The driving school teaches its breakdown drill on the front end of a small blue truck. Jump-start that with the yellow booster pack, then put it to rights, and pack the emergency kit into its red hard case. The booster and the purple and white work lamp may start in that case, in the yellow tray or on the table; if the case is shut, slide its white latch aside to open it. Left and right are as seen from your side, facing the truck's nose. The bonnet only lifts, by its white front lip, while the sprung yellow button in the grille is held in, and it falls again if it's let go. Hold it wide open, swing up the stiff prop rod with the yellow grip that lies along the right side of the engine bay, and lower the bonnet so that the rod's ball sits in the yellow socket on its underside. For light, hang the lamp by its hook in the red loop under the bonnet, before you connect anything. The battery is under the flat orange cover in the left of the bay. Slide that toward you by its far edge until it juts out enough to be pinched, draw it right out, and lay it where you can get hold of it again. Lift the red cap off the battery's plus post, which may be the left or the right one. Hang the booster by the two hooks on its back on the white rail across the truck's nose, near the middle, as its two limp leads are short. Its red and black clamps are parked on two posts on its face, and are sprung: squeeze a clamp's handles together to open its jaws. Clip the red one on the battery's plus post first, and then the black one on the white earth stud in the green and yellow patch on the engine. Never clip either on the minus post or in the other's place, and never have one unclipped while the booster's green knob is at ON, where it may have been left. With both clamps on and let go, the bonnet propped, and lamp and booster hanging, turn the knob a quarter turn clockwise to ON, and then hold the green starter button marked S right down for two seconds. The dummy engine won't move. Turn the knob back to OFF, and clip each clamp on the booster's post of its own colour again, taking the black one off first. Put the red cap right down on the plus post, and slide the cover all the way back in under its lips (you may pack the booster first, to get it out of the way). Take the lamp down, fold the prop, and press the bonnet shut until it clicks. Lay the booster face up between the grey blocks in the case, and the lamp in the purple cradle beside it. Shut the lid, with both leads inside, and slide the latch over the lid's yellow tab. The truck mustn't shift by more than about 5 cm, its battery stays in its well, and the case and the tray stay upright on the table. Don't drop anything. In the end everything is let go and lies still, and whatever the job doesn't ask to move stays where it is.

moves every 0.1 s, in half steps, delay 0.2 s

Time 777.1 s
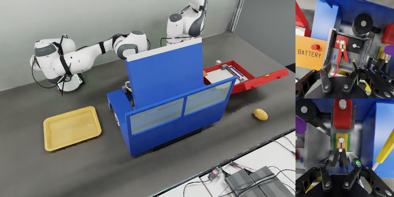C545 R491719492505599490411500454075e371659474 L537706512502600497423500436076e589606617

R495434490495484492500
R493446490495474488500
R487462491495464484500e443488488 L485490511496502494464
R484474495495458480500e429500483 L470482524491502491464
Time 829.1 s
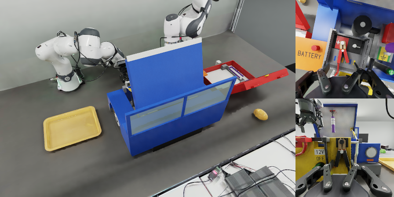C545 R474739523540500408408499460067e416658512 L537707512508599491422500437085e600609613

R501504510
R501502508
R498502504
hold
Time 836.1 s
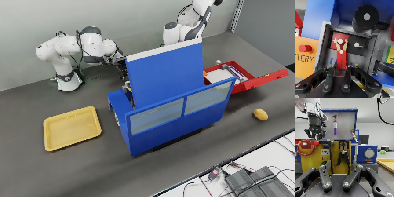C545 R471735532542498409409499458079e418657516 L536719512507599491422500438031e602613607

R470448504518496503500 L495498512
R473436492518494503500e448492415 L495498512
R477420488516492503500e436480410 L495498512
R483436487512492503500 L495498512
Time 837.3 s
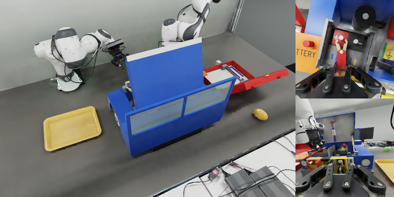C545 R464708531551518416414508450042e393647491 L534715515507599490423499436031e601611611

R527440432512492501500e366496441 L510456495501502490490
R531448430514492503500e372510448 L508454499501504484490
R541446423516492505500 L502446504501504480490e457484519
R536448433514496503500 L498448496499504484490e461486515
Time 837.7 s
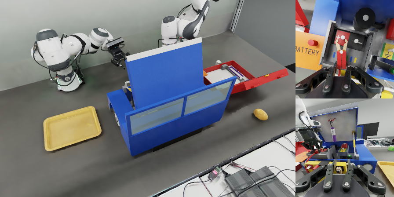C545 R466703522554528420416508446042e374644482 L534712517509599491423501436031e600609613

R535452421516500503500 L494446500497502480490
R539456417518500507500 L496444504494502474490
R544460407523502509500 L497444508494500470490
R539462419522502507500e436560468 L498450500494500474490
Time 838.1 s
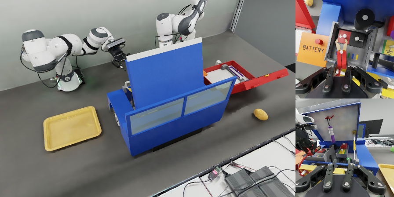C545 R469699513554535423417506445042e359643478 L533708521518598491423508437031e595607616

R532466412525506508500e440562470 L502450496490500473490
R526470406525508510500 L506452494486500471490
R525468394525510512500 L508452495484502469490
R524468410523508509500 L505456490486502475490
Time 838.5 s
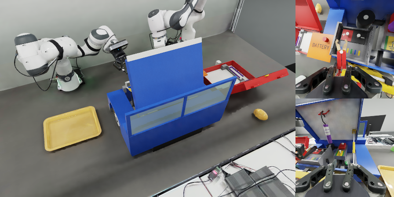C545 R472698503550544425416505446042e350646475 L532704526530595490424517437031e589605619

R518470407523510509500 L505458492484504475490
R509472401525512510500 L508460493480504473490
R505472391525514512500 L508460497478504471490
R506472407523510509500 L508466493480504475490
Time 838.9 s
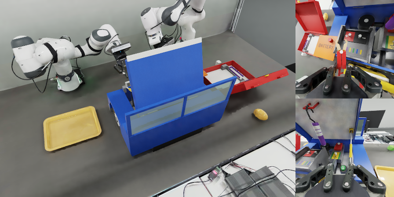C545 R473697491543552426413502450042e346649474 L531701530540590486426523436031e585604621

R502474410523510509500 L504464502474504472490
R498476412523512509500e479534489 L501462508468506466490
R499478428518510505500e483532489 L495464516460508465490
R504476446514506501500 L487466521455512463490
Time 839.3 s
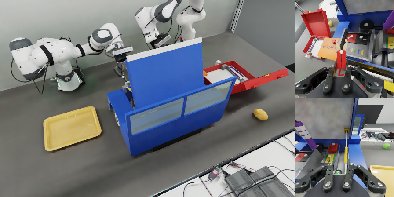C545 R472696481534561428410498456042e344651473 L530699534550584478429526435031e581603624

R505478462510502497500 L484470523452514465490
R506480470508500495500 L480472523450514467490
R506480472508500495500 L473482522448516471490
R504480472508502495500 L465490520448518475490
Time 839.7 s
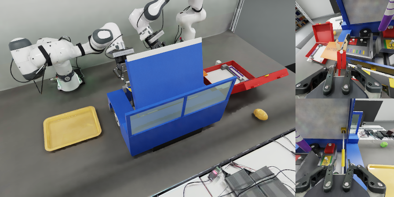C545 R472696476530564430409497459042e343651473 L528698540562568461431524432031e576601629

R504482474508502495500 L455504519449522481490
R503490482506500498500 L447516520451522483490e467524454
R501500492 L437538520455524487490
L427558523457526491490
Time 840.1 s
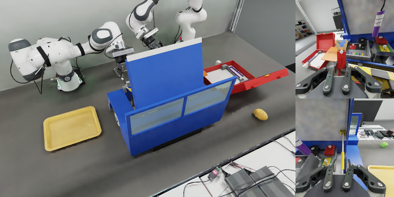C545 R472693473530565430409498459042e342652473 L526698548566546441428515432031e571602631

R502502504 L435558510472520494490
L436572508478520495490
R502496502 L436578504478518495490
R502496502 L438574500478518495490
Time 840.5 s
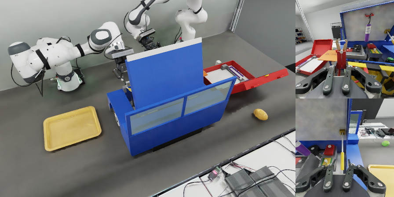C545 R472694473531567433409500459042e342655472 L520702554561527426422505438031e566605626

R502496502 L438588506478520495490
L436598508480520495490
L442592508482518495490
L450600501483518493490
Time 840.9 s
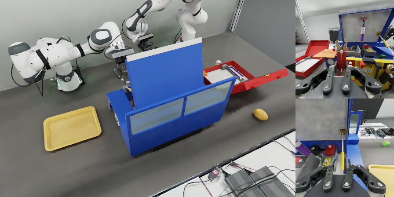C545 R473694473531567433409500458042e342655472 L516711556555517418417499444031e559612617

R496500496 L454606497483518491490
R496500496 L457598493487516493490
R496500496 L463598486489514493490
L467590482493510492490
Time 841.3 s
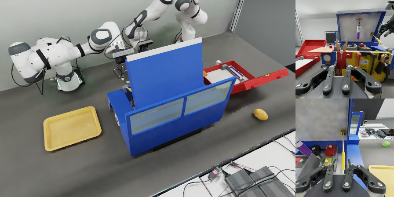C545 R473693473531566432409500458042e342655472 L513723558548508413413496451031e550622610

L470580478493510492490
L473570480493508492490
L473560484493508492490
L471554488496508494490
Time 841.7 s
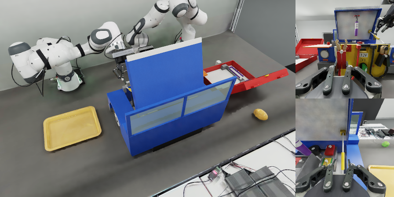C545 R473693473531566432409500458042e342655472 L513733556545505411411497455031e545630605

L469550490496508494490e476568466
L471546492496506496490
L475548490496506496490
L479550489498504496490
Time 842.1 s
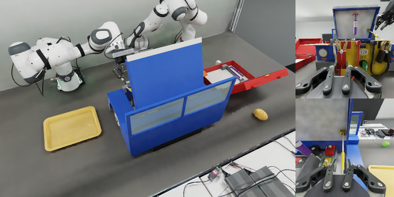C545 R473693473531566432409500458042e342655472 L514737555543502410410499457031e544634603

L481552487
L481548489
L481540491e494560464
L480536493e494556468
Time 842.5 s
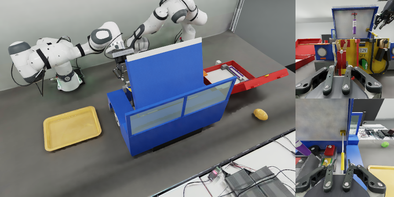C545 R472693473531566431409499458042e342655472 L513739554542501409409499458031e543637600

L480534495
L480534497
L478532497
L482534501
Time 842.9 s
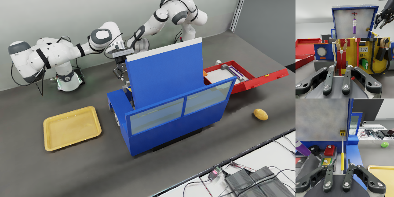C545 R472693473531566431409499459042e342655472 L513740553542500409409499458031e543639599

L490534505
L496528506504502496490
L500520506
L502508504
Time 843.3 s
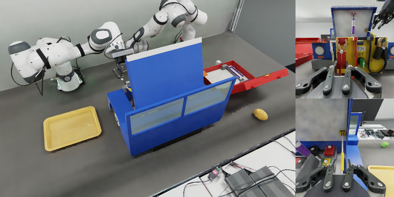C545 R472693472530566431409499459042e342655472 L511742552541500409409498459031e543643597

hold
L500492498
L500490498
L500490498
